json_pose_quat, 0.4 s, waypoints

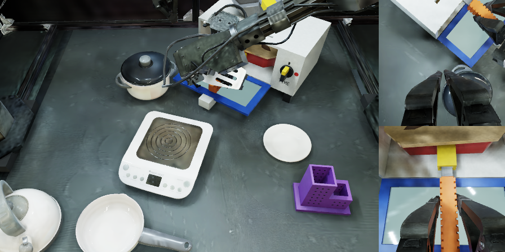R 151 -69 48, 64 -41 -65, -55 -83 -2, 21. L 231 52 151, 4 -34 -94, -99 -15 1, 1. Camera -425 2 559, 63 2 -77, 1 -100 -2
{"right": {"position": [0.151, -0.069, 0.048], "rotation": [0.111, 0.870, -0.266, 0.401], "gripper": 0.021}, "left": {"position": [0.231, 0.052, 0.151], "rotation": [0.118, 0.746, -0.642, 0.131], "gripper": 0.001}}

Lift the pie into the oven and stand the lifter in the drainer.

{"right": {"position": [0.145, -0.065, 0.051], "rotation": [0.111, 0.870, -0.264, 0.401], "gripper": 0.000}, "left": {"position": [0.232, 0.052, 0.150], "rotation": [0.116, 0.747, -0.641, 0.132], "gripper": 0.002}}
